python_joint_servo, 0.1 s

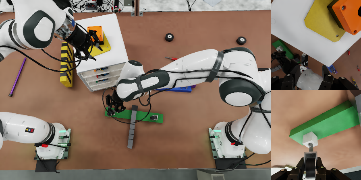R joints 49 37 26 -105 41 145 72, 124 166 97, -47 40 -79, -61 -79 -4, 28. L joints -12 -31 -20 -136 -35 115 -70, 333 203 390, 1 -42 -91, 81 -52 25, 50. Camera -98 20 1039, 36 0 -93, -1 -100 -1
right.servo_j([0.847, 0.639, 0.445, -1.830, 0.716, 2.532, 1.255])
right.gripper.move(0.028)
left.servo_j([-0.202, -0.536, -0.349, -2.372, -0.616, 2.004, -1.229])
left.gripper.move(0.050)

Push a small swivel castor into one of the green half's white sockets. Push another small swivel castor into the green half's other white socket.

right.servo_j([0.846, 0.663, 0.447, -1.825, 0.720, 2.553, 1.232])
right.gripper.move(0.000)
